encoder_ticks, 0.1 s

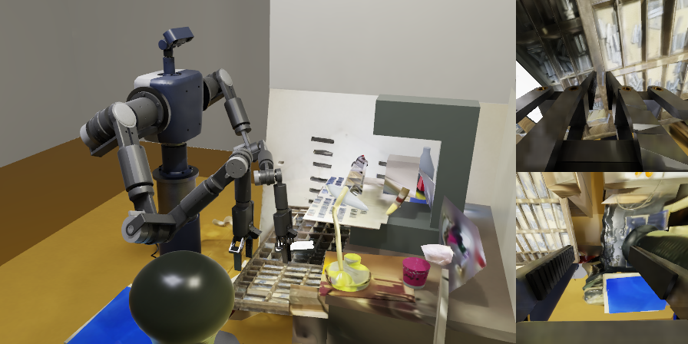R joints -57 63 88 -104 33 134 12, 464 -426 -17, 1 -2 -100, -3 -100 2, 75. L joints -123 -113 159 -55 -17 83 -55, 485 -31 -210, 12 -4 -99, -23 -97 1, 14. Camera 944 -1615 747, -32 88 -34, 94 34 0
1399,2762,3052,866,2419,3571,2185,75,648,765,3858,1425,1850,2992,1420,14

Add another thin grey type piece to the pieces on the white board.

1399,2762,3052,866,2419,3571,2185,75,648,766,3858,1426,1848,2990,1425,14
